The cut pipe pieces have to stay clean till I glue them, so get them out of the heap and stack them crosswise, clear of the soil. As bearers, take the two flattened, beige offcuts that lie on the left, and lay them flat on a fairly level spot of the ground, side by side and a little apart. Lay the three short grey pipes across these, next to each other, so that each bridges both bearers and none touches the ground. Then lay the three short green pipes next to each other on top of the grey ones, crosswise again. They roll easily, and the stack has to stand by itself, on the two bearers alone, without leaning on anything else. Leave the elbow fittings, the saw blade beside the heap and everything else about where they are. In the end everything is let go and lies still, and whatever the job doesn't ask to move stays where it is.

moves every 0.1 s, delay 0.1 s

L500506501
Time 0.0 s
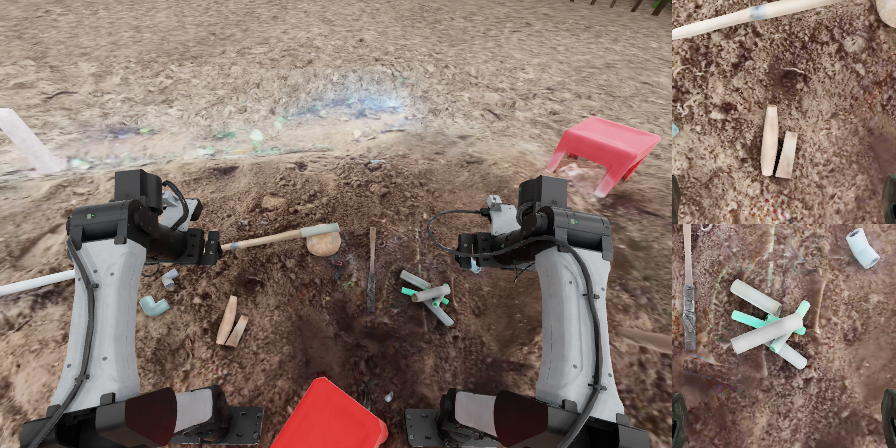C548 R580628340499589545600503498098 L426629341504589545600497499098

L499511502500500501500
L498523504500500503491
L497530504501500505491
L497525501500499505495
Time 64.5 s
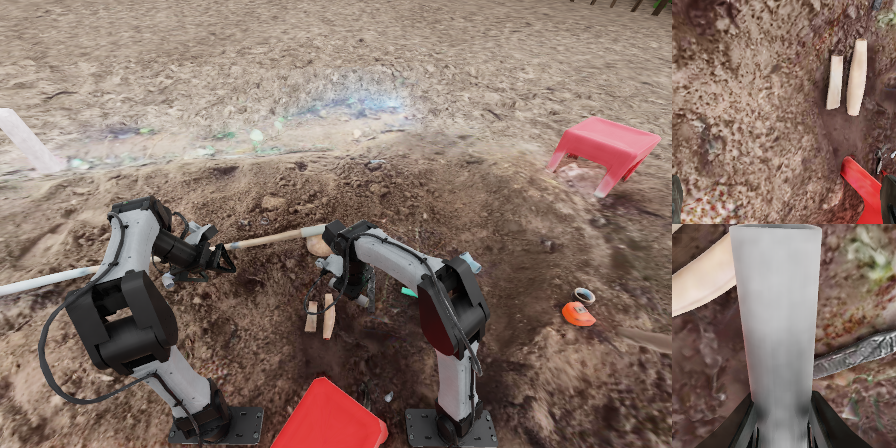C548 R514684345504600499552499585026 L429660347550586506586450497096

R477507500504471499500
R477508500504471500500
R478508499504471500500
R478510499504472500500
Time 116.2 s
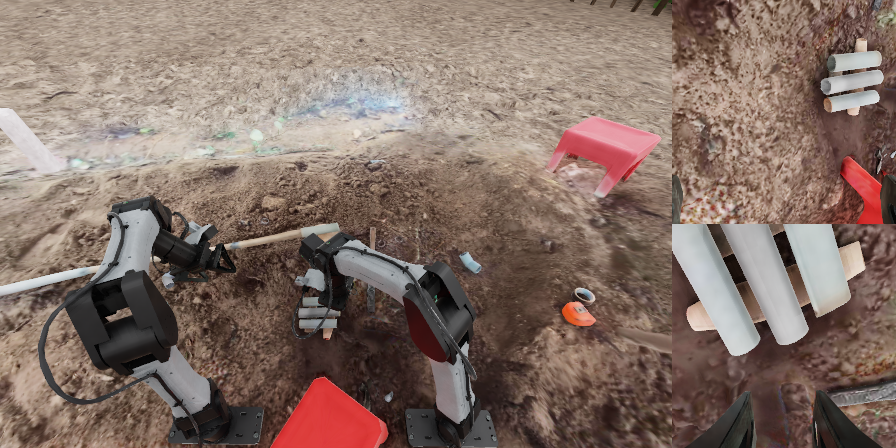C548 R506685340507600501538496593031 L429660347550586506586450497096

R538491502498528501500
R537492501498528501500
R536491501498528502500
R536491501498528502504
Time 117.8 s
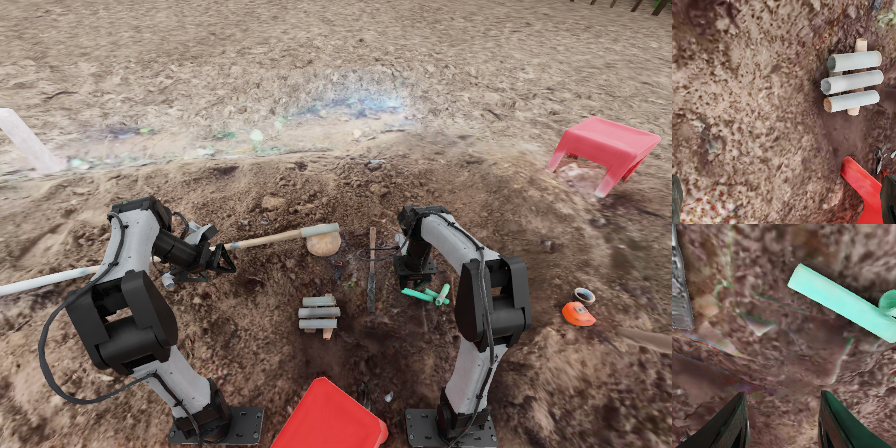C548 R556680351499599486600502502039 L429660347550586506586450497096

R530489510502528504500
R530492509501528503500
R530493509500528503500
R530497509500528504500
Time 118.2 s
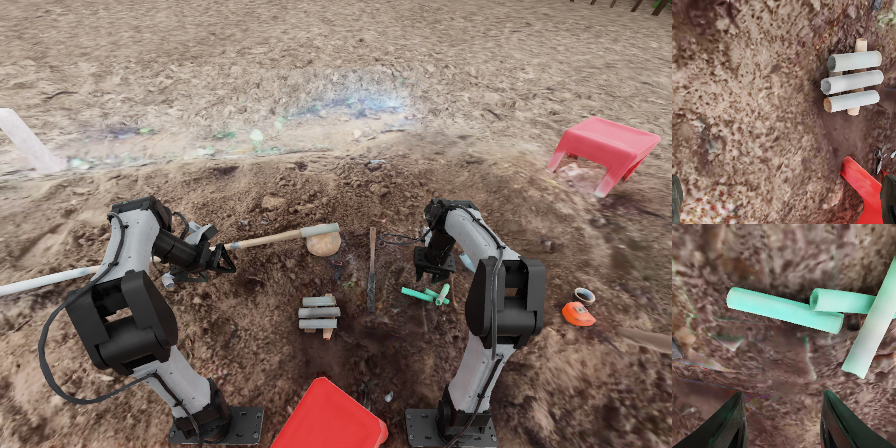C548 R568677355493599488597503474039 L429660347550586506586450497096

R530499509500528504500
R530504508500527504500
R527506508499525504500
R517506506500518503500
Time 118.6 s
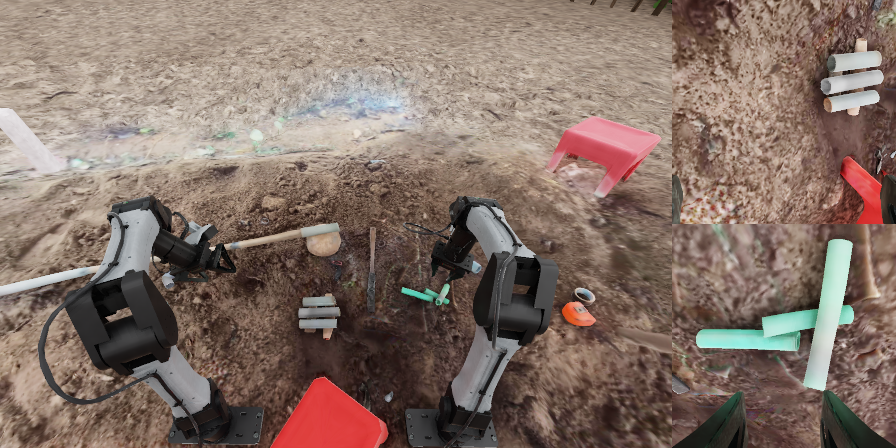C548 R578678357489599490587505452039 L429660347550586506586450497096

R512509505499511503500
R509510504499506503500
R509512505499504503500
R509511504499503502500
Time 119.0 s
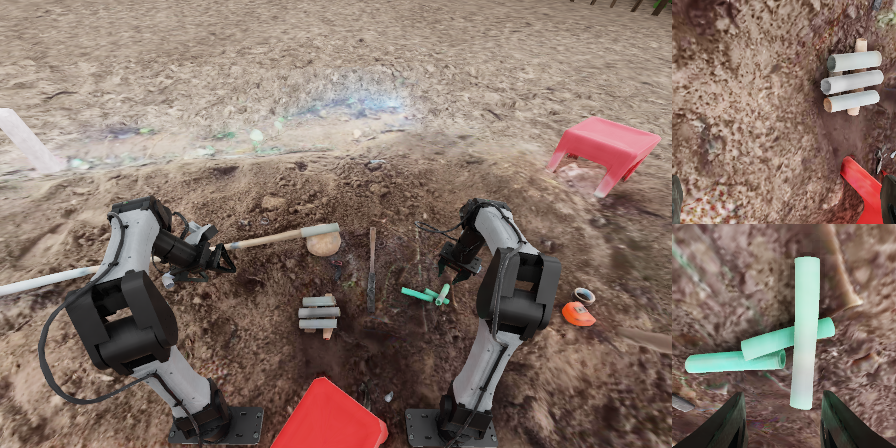C548 R583681357486598488581505442039 L429660347550586506586450497096

R507508505
R506506505
R505506505501500501500
R504507504
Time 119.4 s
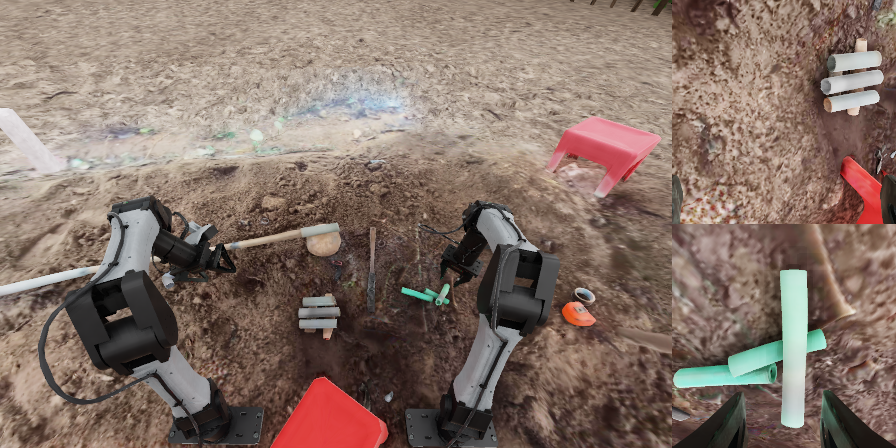C548 R585684358485598485580504440039 L429660347550586506586450497096

R503508504
R503507504501500501500
R502506502
R502504502
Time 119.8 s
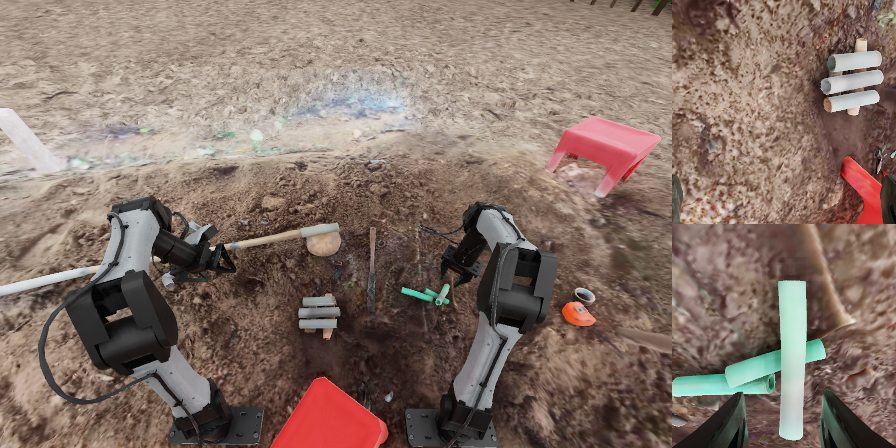C548 R586686358484597484580503441039 L429660347550586506586450497096

R502502502
R502501502
R501501503
R501501503
R501501503
R501501503
R501501503
R501501502
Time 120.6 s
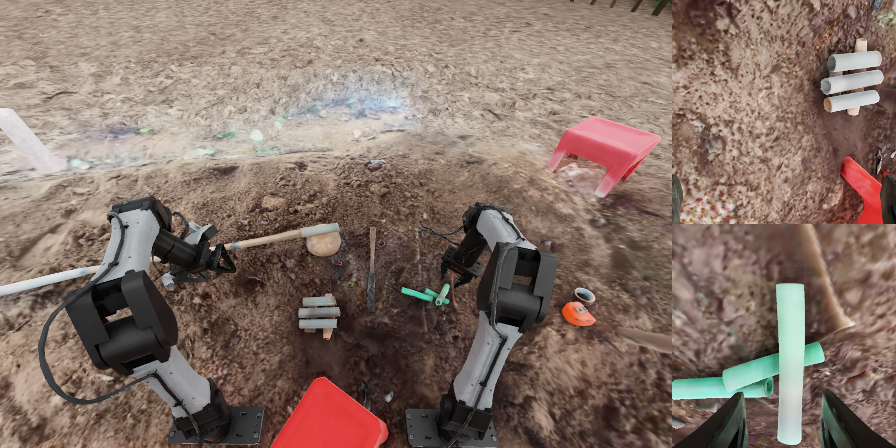C548 R586687359484598485580504441039 L429660347550586506586450497096

hold
hold
hold
hold
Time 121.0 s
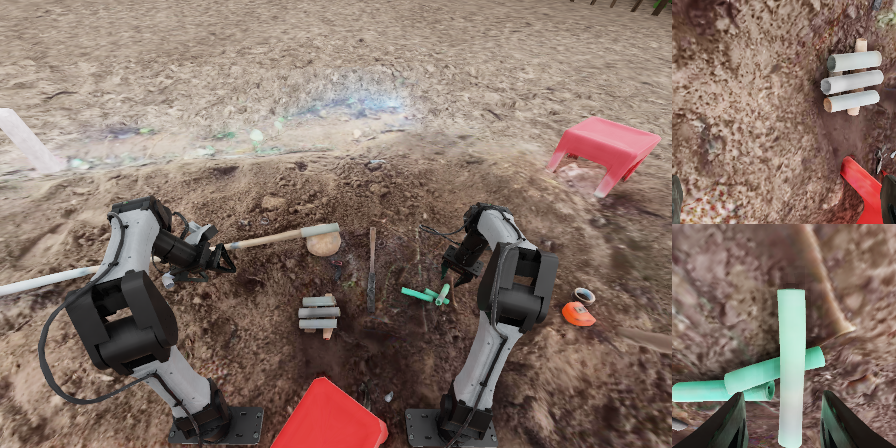C548 R586687359484598486580505440039 L429660347550586506586450497096

R499503498
R499505498498500501500
R498511495496500501500
R498516493493500502500
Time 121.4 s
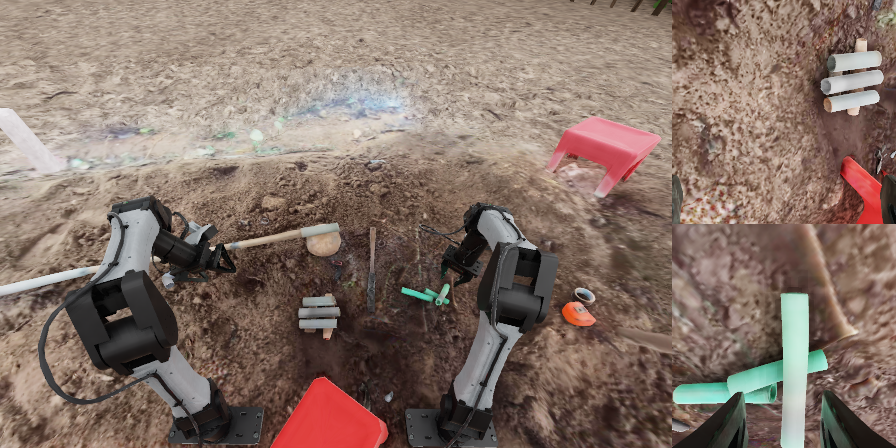C548 R586688359483598486580505441039 L429660347550586506586450497096

R498519491492500502500
R498519491492500502500
R498516492494500502500
R498510494495500501500
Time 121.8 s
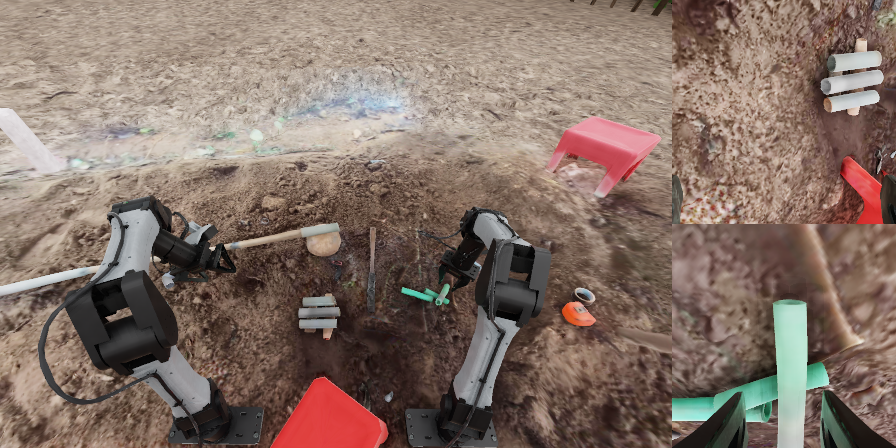C548 R586693358482596480580503440039 L429660347550586506586450497096

R498509493496500501500
R498509494496500501500
R498510493495500501500
R498511493495500501500
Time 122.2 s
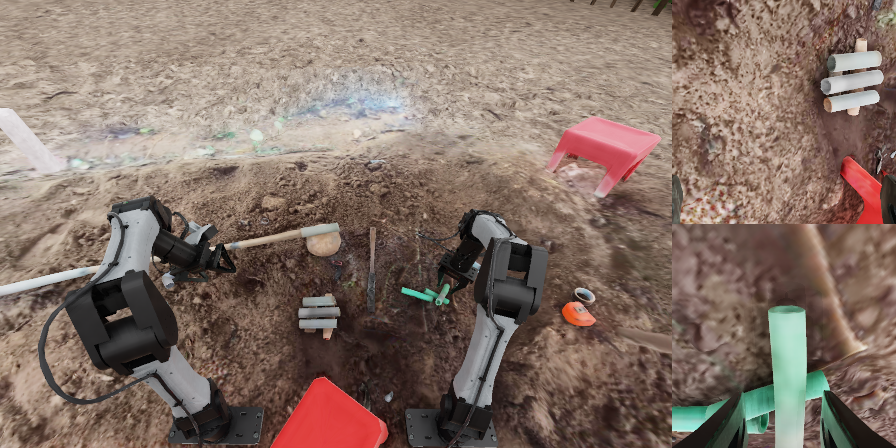C548 R586696358481595477580502440039 L429660347550586506586450497096

R498508494496500501500
R498506494496500501500
R499506494496500501500
R499506495
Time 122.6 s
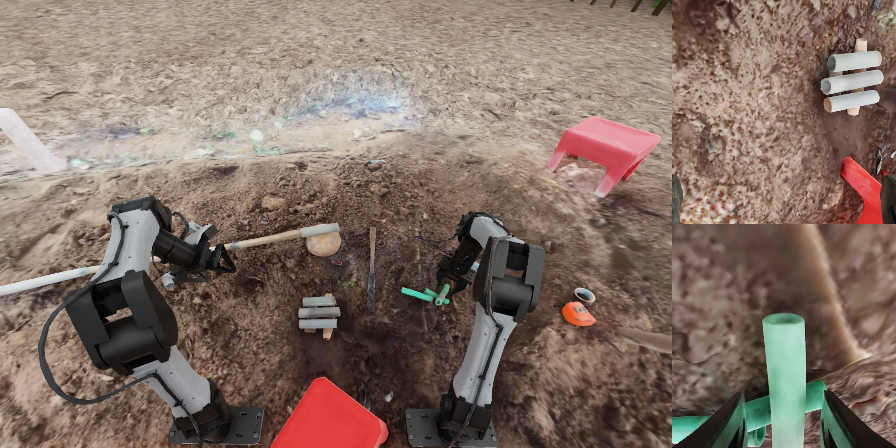C548 R585698357480595474580501440039 L429660347550586506586450497096

R499503497
R499501497
R499500498
R499500498
R499500498
R499500498
R499500498
R499500498
R500500498
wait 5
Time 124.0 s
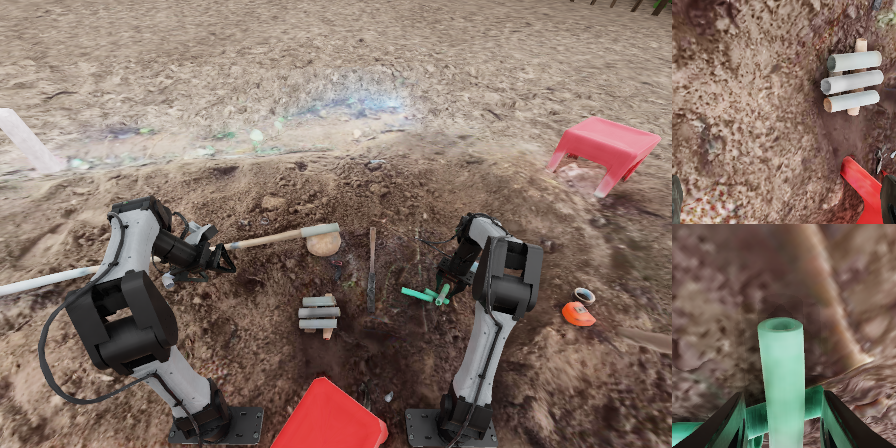C548 R585699356480594473580500440039 L429660347550586506586450497096

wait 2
R500500500500500500494
R500500500500500500494
R500500500500500500488
R500500500500500500488
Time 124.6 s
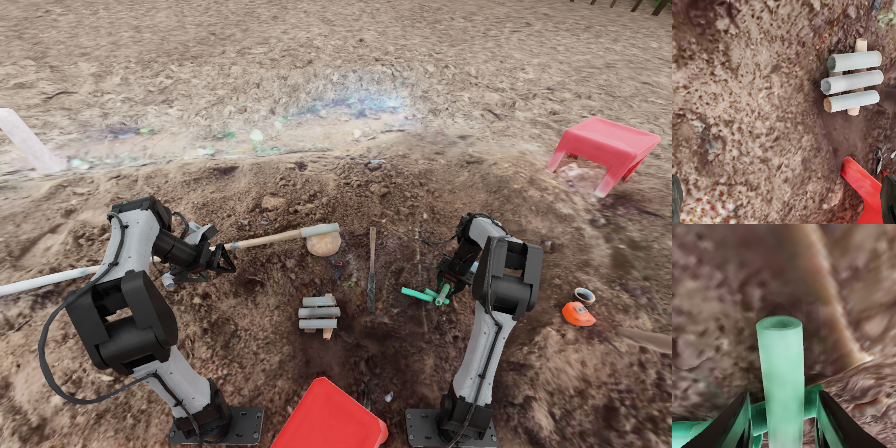C548 R585699356480594472580500440031 L429660347550586506586450497096

R500500500500500500488
R500500500500500500488
R500500500500500500489
R500500500500500500491
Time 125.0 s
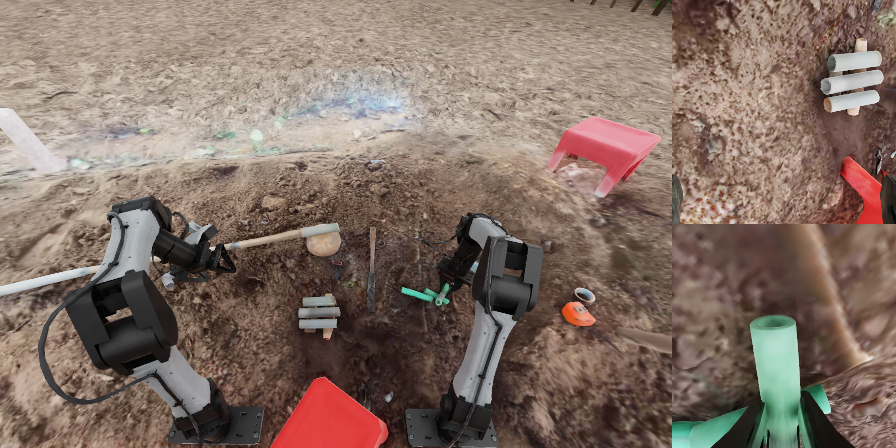C548 R585699356480594472580500440016 L429660347550586506586450497096

R500500500500500500491
R500500500500500500495
R500500500500500500495
R500495501502500499494
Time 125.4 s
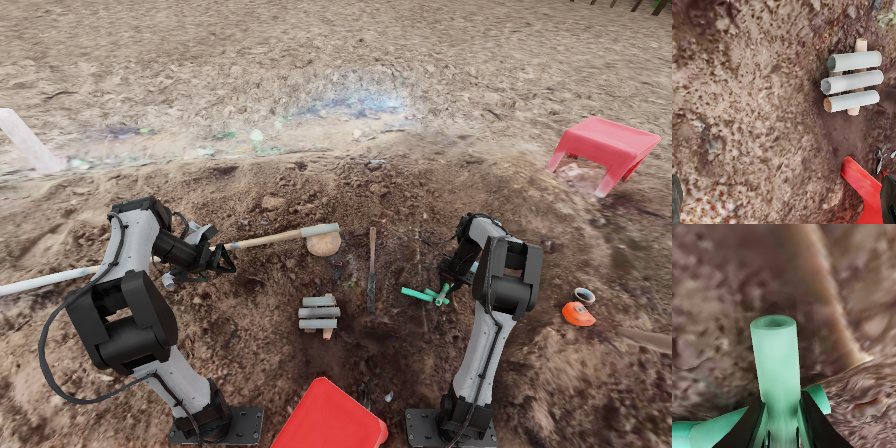C548 R585699356480594472580500440016 L429660347550586506586450497096

R501490503504500499504
R502473507509500497500
R502458510514500496500
R486445509516496495500
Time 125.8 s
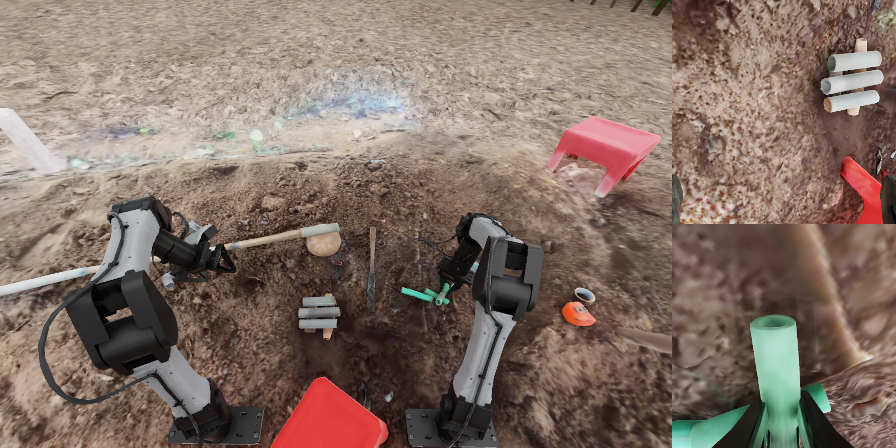C548 R585698356480594474580500440016 L429660347550586506586450497096

R469442504515491494500
R456459498511489495500
R451479494507490496500
R454492491505492496500
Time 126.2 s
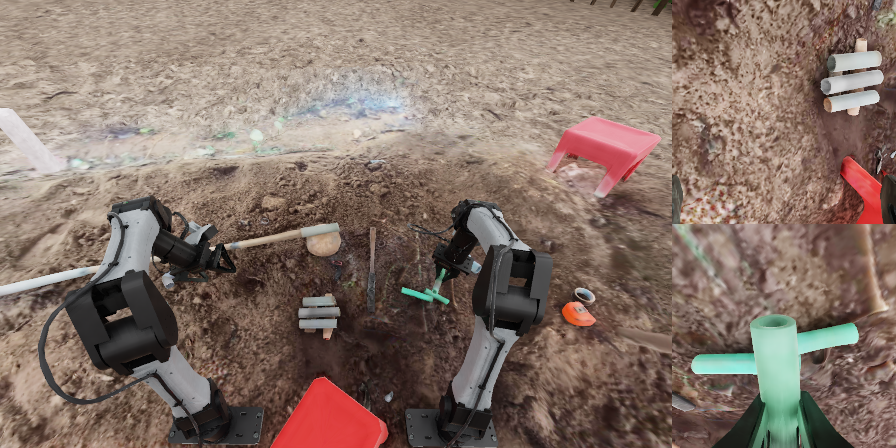C548 R576683358485598487586506449016 L429660347550586506586450497096

R470495494504496497500
R469493495505496497500
R467492497507496496500
R459493495508494496500
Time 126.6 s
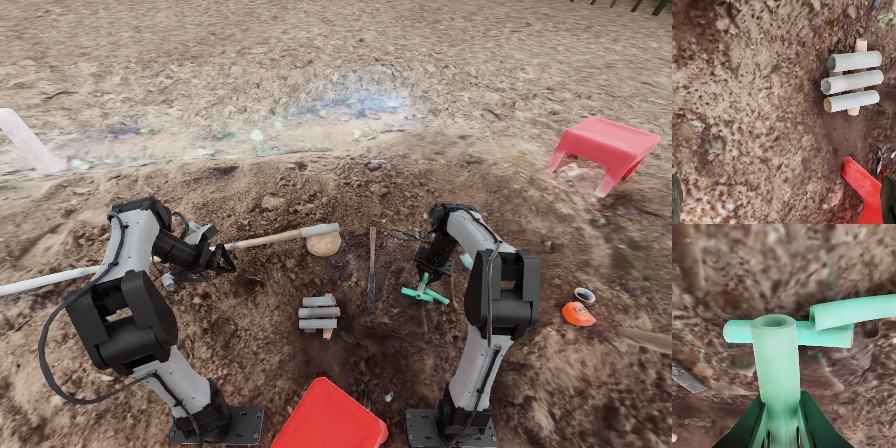C548 R564683356487598487590506456016 L429660347550586506586450497096

R468493495507496496500
R470493495507497497500
R469494496508497496500
R461494495508495496500
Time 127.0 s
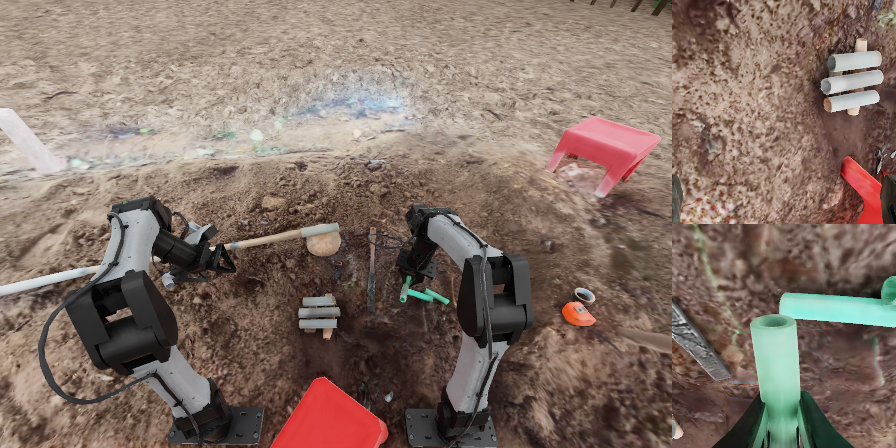C548 R552684355490599491593506464016 L429660347550586506586450497096

R470493495507496497500
R471493495507497497500
R469493496508496497500
R461493495509494497500
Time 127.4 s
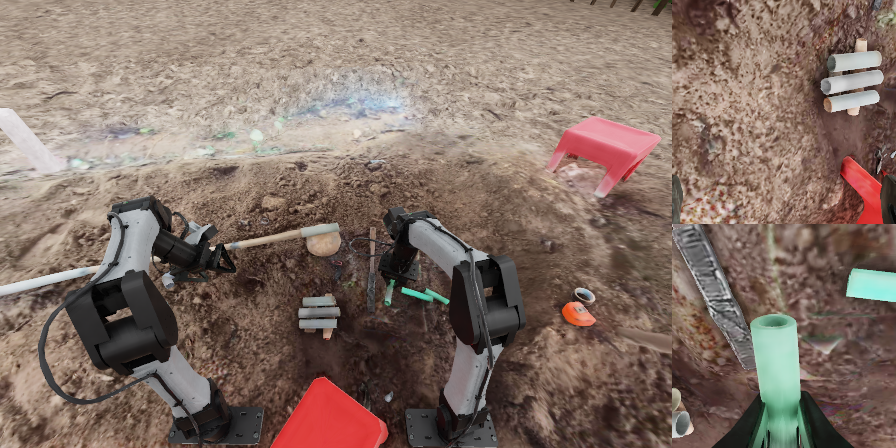C548 R539684353492600494596506472016 L429660347550586506586450497096

R470493496508496498500
R472494496508497498500
R469494497508497498500
R461494495509494498500
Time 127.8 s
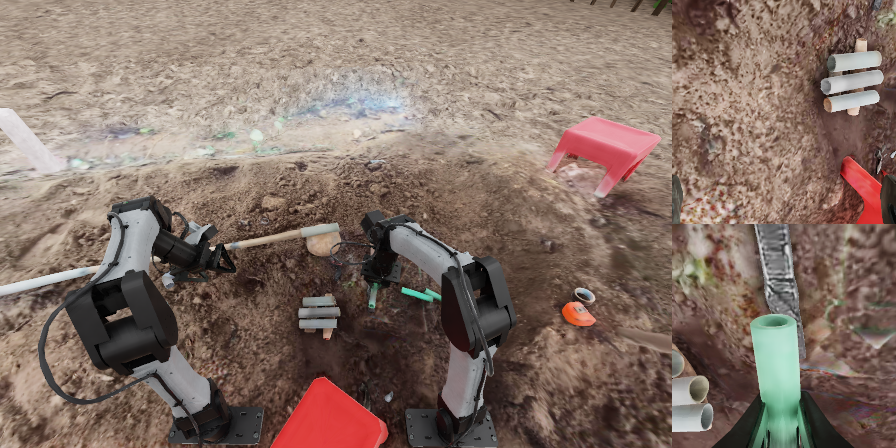C548 R529684352493600498598506479016 L429660347550586506586450497096

R470495497507496498500
R470495500508497498500
R466496503509496499500
R457496504510494499500
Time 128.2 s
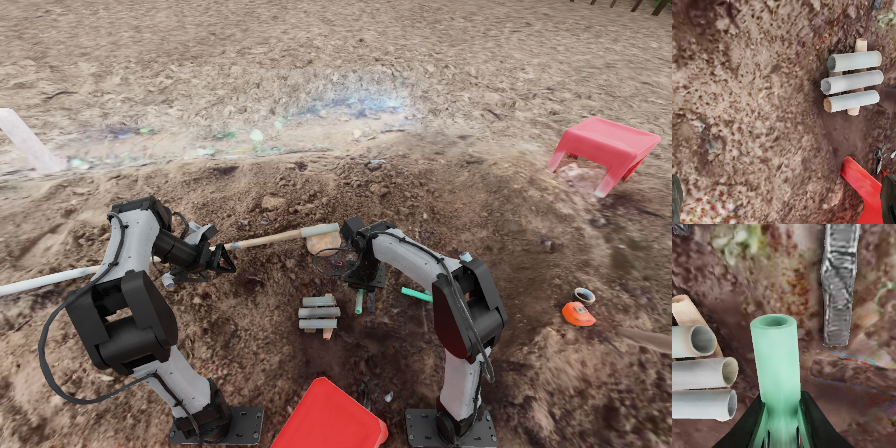C548 R517684349494600503599506488016 L429660347550586506586450497096

R467496503508496499500
R468498504508497499500
R464500505509496500500
R459502504509495500500
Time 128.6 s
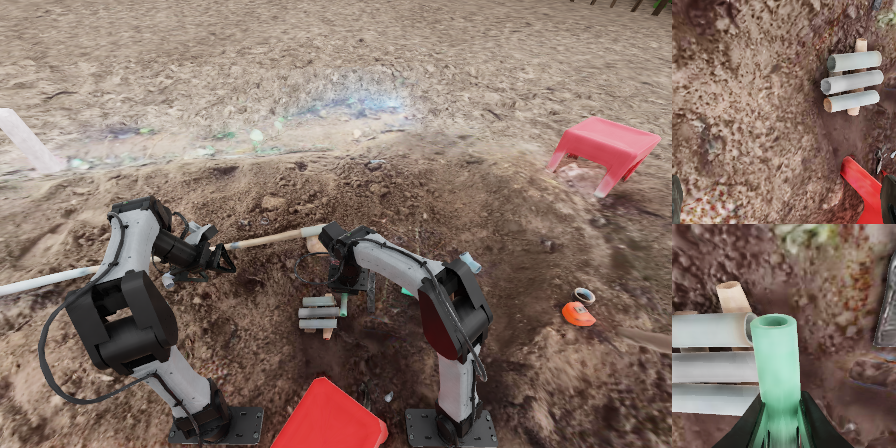C548 R505686348494600507600506496016 L429660347550586506586450497096

R466501502508496500500
R474503504506499499500
R480505505505501499500
R481507505504501499500
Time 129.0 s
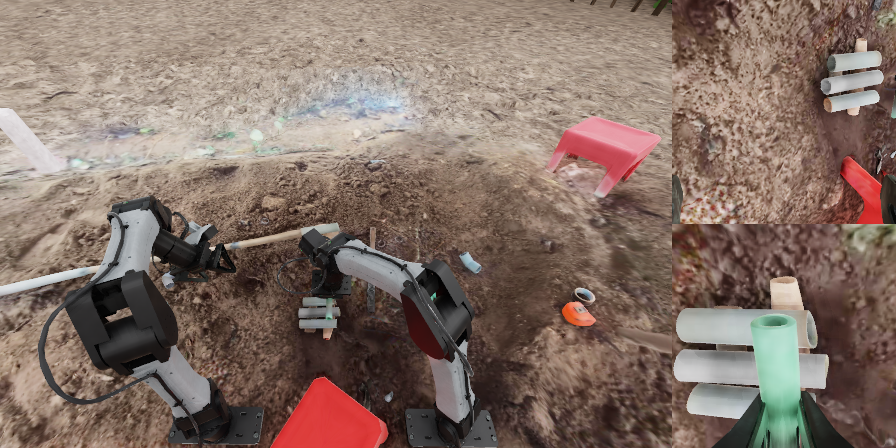C548 R497688346494599509600506501016 L429660347550586506586450497096

R483506504504501499500
R484503505504501500500
R486500505505501500500
R488498505505501501500
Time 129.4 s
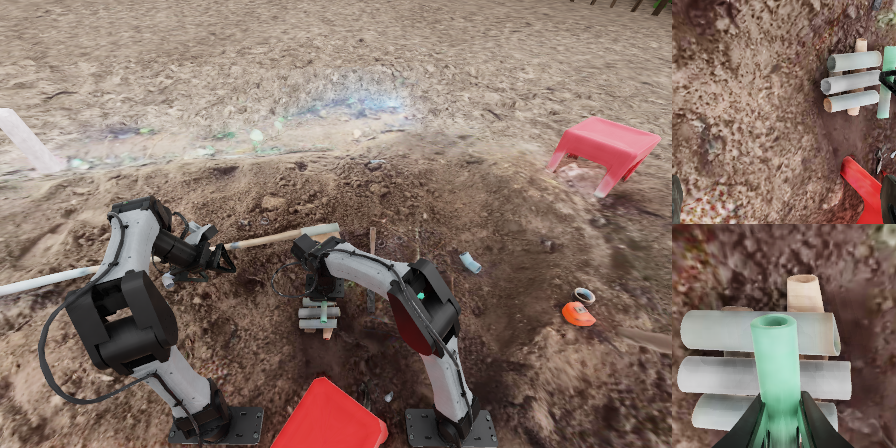C548 R494692346496600507600503501016 L429660347550586506586450497096

R490499505505501500500
R491500505504501500500
R491503505504501500500
R491503504504501500500
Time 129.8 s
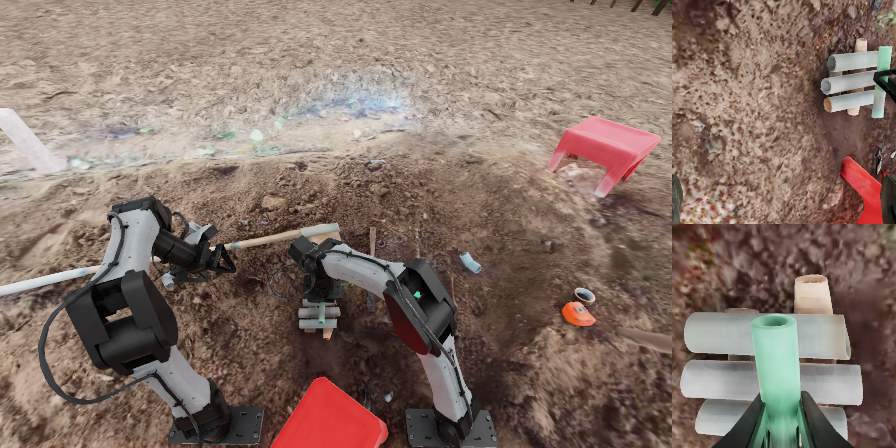C548 R493694345497600507600503501016 L429660347550586506586450497096

R491500504504501500500
R492497504504501500500
R493495505505501501500
R494494505505501501500
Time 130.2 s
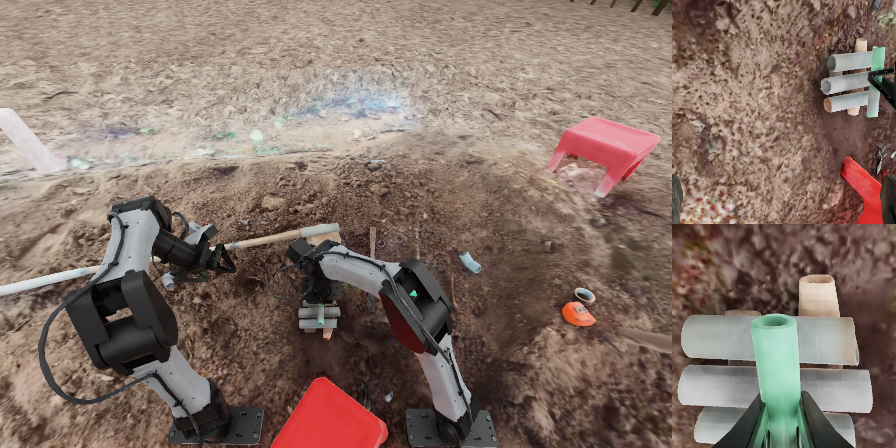C548 R492696345498600507600502501016 L429660347550586506586450497096

R494495505505501501500
R494495504504501501500
R494495504504501500500
R495495504504501500500
R494494504504501501500
R495495504504501500500
R495495504504500500500
R495495504504500500500
R495495504504500500500
R495495504504501500500
R495495504504501500500
R495496503504501500500
R496496503503500501500
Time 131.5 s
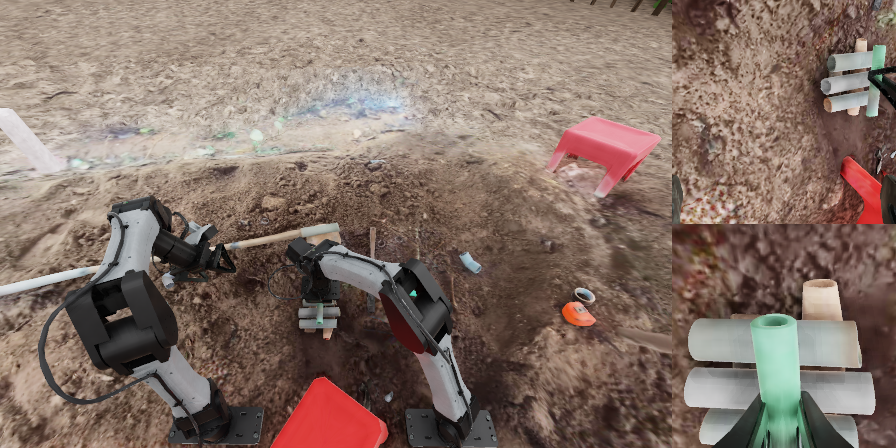C548 R491695346497600508600503501016 L429660347550586506586450497096

R496496502503500501500
R496496502
R496496502
R496496502
R496496502
R497497502
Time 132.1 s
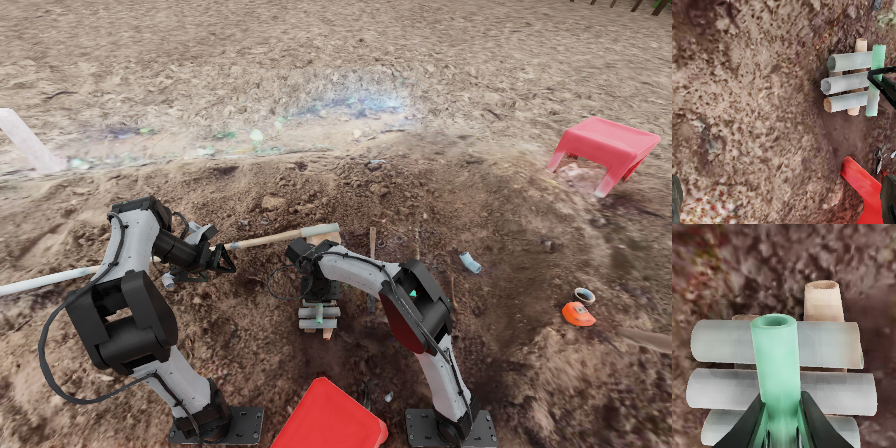C548 R491695346497600509600503501016 L429660347550586506586450497096

R499497501
R500497501
R500497501
R500500501501501500500
R500502501500501499500
R501505500
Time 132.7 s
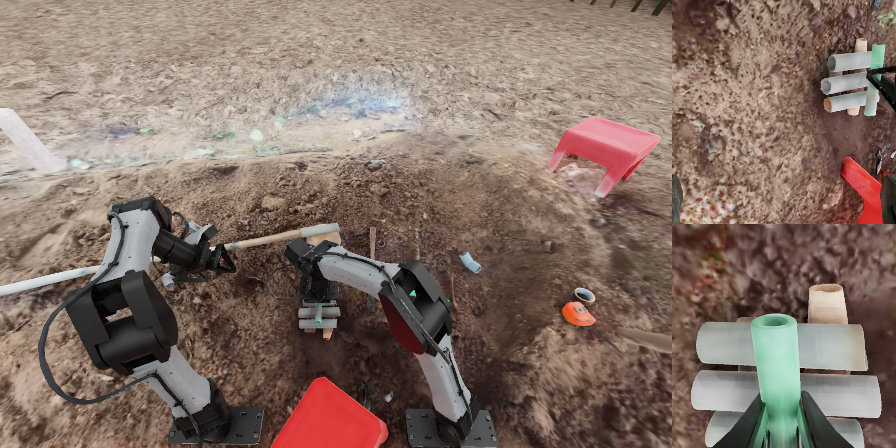C548 R490695347497599510600503501016 L429660347550586506586450497096

R501508501499500498500
R501511500498500497500
R501512500498500497500
R501510501
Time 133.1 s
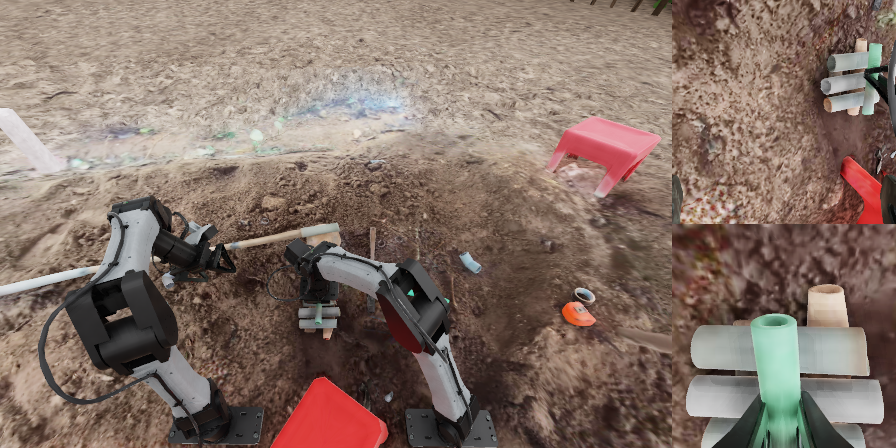C548 R490697346498600509600502501016 L429660347550586506586450497096

R501508501499500498500
R500506501
R500504501
R500502501
